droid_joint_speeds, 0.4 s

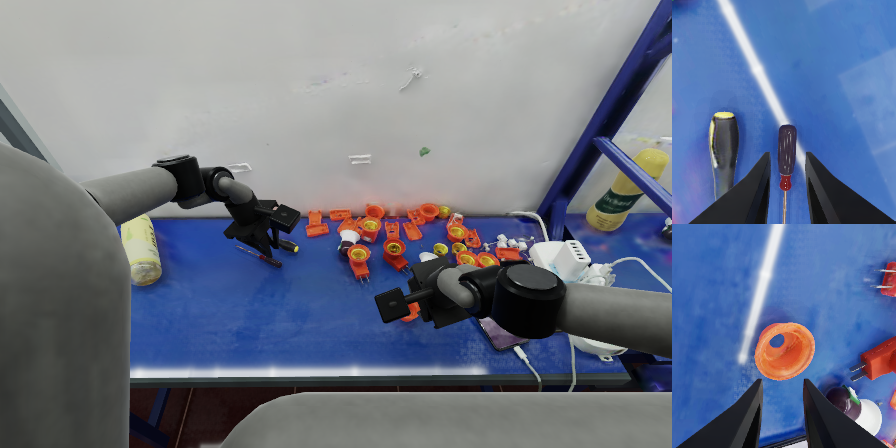R joints -26 64 -70 -140 -42 46 -49, 377 -91 59, 29 17 -94, 89 31 33, 25. L joints -45 47 -54 -79 -8 -13 -69, 505 193 56, -12 -32 -94, -90 43 -3, 22. Torso joints 633. Base. Camera 66 60 586, 69 0 -72, 0 -100 0

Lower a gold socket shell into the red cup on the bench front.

[-0.15, 0.18, 0.49, 0.17, 0.98, -0.46, 0.08, 0.58, 0.00, 0.40, -0.11, -0.46, 0.47, 0.19, 0.31, 0.75, 0.000, 0.000, 0.000, 0.000]
